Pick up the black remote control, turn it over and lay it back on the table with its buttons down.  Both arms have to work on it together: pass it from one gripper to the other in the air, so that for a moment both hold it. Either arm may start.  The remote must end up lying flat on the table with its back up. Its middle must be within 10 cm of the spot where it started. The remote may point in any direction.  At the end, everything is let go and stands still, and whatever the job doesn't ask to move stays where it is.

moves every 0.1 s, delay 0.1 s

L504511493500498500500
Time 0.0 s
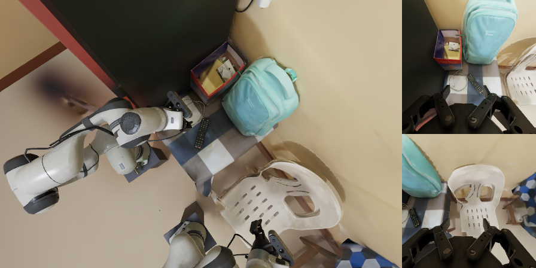C582 R571730180541587529557501418088e438686107 L484728304542587527560496420088e351684231

L508522487500495500500
L514541478500491501500
L517549475500487501500
L517557473500484501500
L516558474501483501500
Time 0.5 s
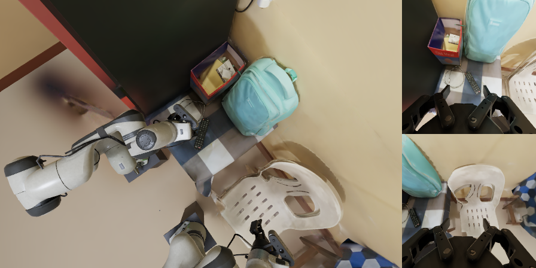C582 R571730180541587529557501418088e438686107 L489748293535588533574496432088e357681229

L513560477501482502500
L513560479500481502500
L512561482500481502500
L511562484500482501500
L509560486500485501500
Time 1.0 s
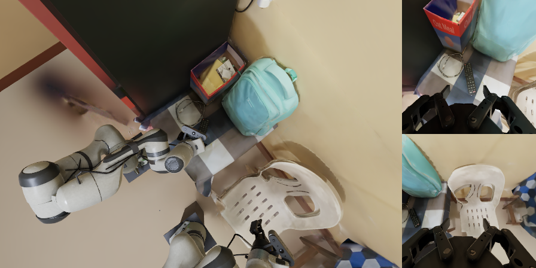C582 R571730180541587529557501418088e438686107 L494780282519589542592499461088e379673225

L508557489500488501500
L507551494500493501500
L507548496501496500500
L505541500
L504535503
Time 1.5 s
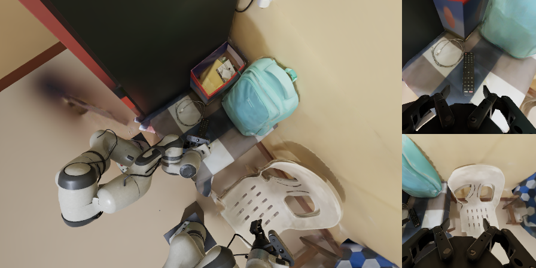C582 R571730180541587529557501418088e438686107 L496805279512589544596501472088e405669224

L504524504
L504518504
L503509501
L501504499
hold
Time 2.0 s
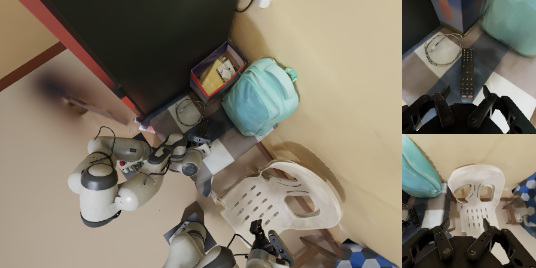C582 R571730180541587529557501418088e438686107 L497813281512589544596500472088e418671223

hold
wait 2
L500505503
L501511505
L502520509
L504523511
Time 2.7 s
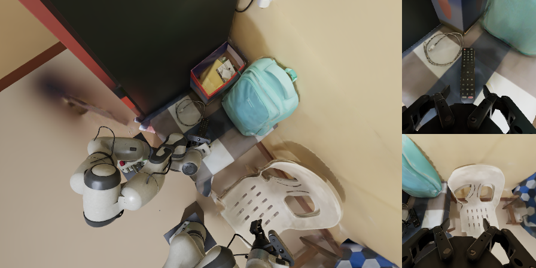C582 R571730180541587529557501418088e438686107 L497817282512589544596501473088e423673224

L505524513
L505524512
L504519508
L503513505
L502506501
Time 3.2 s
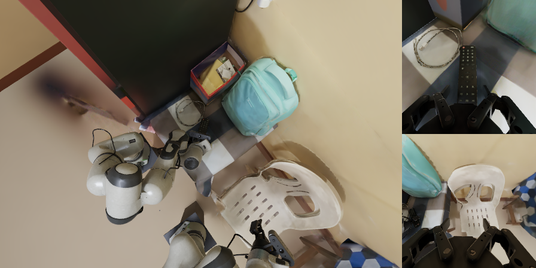C582 R571730180541587529557501418088e438686107 L498826287512589544596500473088e435678224

L501502501
hold
hold
R495507509501501504500 L501501501500500500460
R490514518503502509500 L501502501500500500460
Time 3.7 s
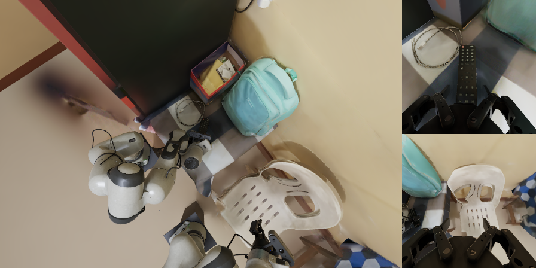C582 R570730181540587529557502418088e440684107 L498827288512589544596500473086e437678224

R484523532505503516500 L501502500500500500460
R482525537507504520500 L500501500500500500460
R481526539508504524500 L500500500500500500460
R483524537509505525500 L500500500500500500460
R484522534509505525500 L500491498500500500460
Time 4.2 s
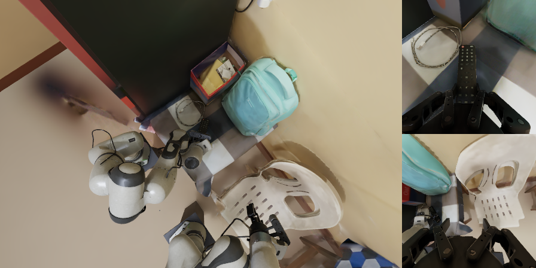C582 R561744198508592539544531416088e454674109 L499827288512589544596500473052e435677225

R485521534508504524500 L501481496500500500460
R485520533508504524500 L503469492496498498460
R486520533509505525500 L504464490492496496490
R487519533509505525500 L506465493488494494490
R487518532509504524500 L506470492486494494490
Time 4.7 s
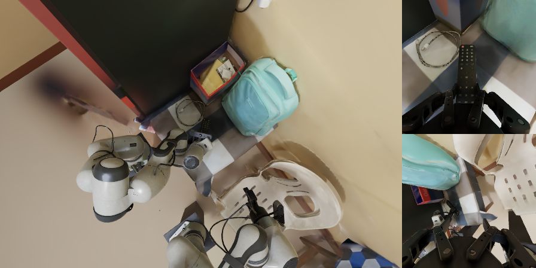C582 R552756215473581552515557420088e476663117 L502813285516592537597492478052e424669231

R489517532509505524500 L507475492486494493490
R489518532509505524500 L506478492487494493490
R489518532509505524500 L505481493488494494490
R488518533509504524500 L506481493488495494490
R489517534509505524500 L508481493486494493490
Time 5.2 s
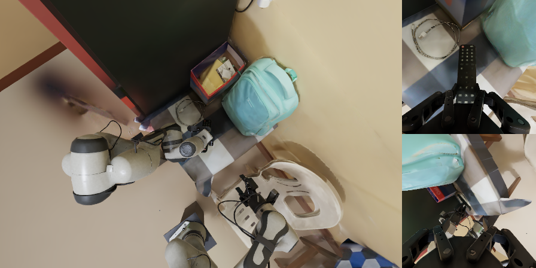C582 R545765231448554566480568429088e497659136 L506802282525595518597476493052e413661247

R489518535509505525500 L509479492485493492490
R489518536509505524500 L511476490483492491490
R488519537509505524500 L513472489481492489490
R487519540509505524500 L515467488478491487490
R486519542509505524500 L516466487477490487490
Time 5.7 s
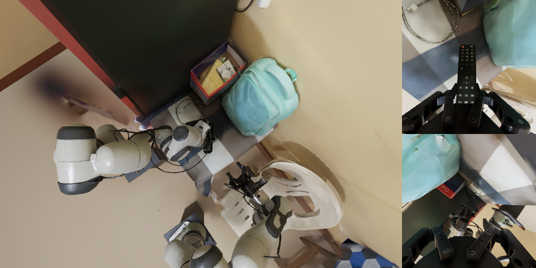C582 R537775249439517577444559442088e515667166 L512789278541591494590461519052e403658253

R485518545509505522500 L518463486478490487490
R483516546508505521500 L518463486480491488490
R481508544505504514500 L514469488485493490490
R481503540503502508500 L511474490489495493490
R482495534 L506487494494498497490
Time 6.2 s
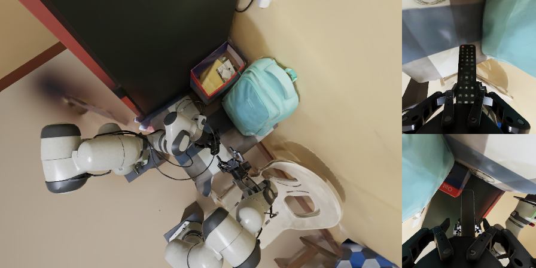C582 R527782270443489581424545453088e524681187 L521772272559577476577455546052e394658254

R483496529 L502496497
R487498521
R492497515
R498499507
R500500503
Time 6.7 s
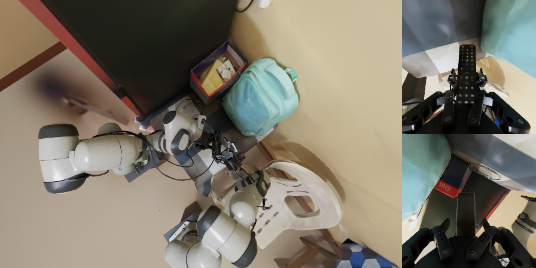C582 R521780280443489581424545453088e521681189 L521771271560576474576456547052e393658254

hold
hold
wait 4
R500500500500500500460
R500500500500500500460
R500500500500500500460
